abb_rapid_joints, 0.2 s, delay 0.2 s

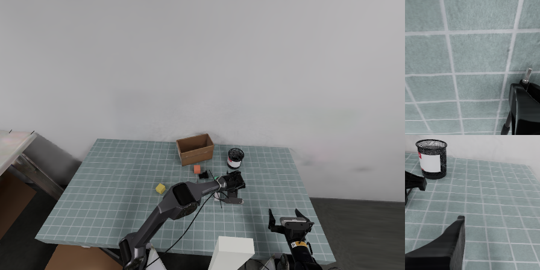R joints -2 0 0 8 23 -12, 178 -289 143, 95 0 -32, 4 -99 10, 100. L joints -55 133 -106 21 56 115, 339 -83 16, 33 0 -94, 0 100 0, 7. Camera -129 48 896, 69 3 -72, 6 -100 3
T_ROB_R: MoveAbsJ [-2.1,-0.2,0.4,7.8,22.7,-11.9], vmax, fine, tool0;
T_ROB_R: g_MoveTo 99.8;
T_ROB_L: MoveAbsJ [-54.8,132.7,-105.6,21.1,56.2,114.7], vmax, fine, tool0;
T_ROB_L: g_MoveTo 7.0;

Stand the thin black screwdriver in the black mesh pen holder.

T_ROB_L: MoveAbsJ [-54.3,128.6,-109.2,18.2,60.7,107.1], vmax, fine, tool0;
T_ROB_L: g_MoveTo 0.0;
